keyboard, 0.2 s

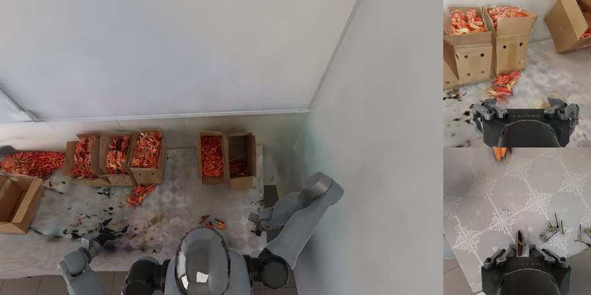R 211 1431 348, -9 99 5, 38 -1 93, 20. L -526 1254 357, 27 57 78, 95 0 -33, 102. Camera 1446, 0 83 55, 100 -1 0

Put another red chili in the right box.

R> a1 r2 w1 x1
